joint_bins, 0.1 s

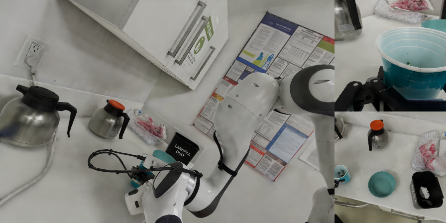R joints 29 39 8 -135 -115 101 -9, 524 123 64, 85 -47 -22, -49 -87 0, 76. Camera 62 665 425, 70 -70 -14, -54 -65 53

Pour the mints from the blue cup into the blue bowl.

128 126 128 127 128 129 127 218
